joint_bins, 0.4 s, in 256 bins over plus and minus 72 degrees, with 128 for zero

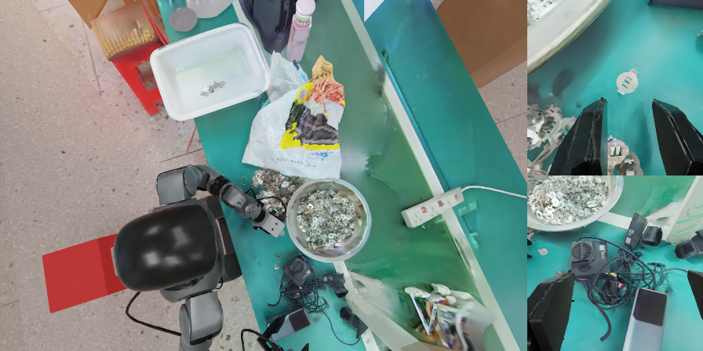R joints 22 -39 -71 -49 27 73 73, 166 -277 212, 74 32 -59, 40 -92 -1, 80. L joints -16 20 -40 -35 -18 74 3, 206 -32 25, 42 -55 -72, -79 -61 1, 30. Camera 173 9 875, 5 17 -98, 96 -29 0

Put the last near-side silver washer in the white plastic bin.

128 128 128 128 128 128 128 255 126 126 126 135 130 123 128 95
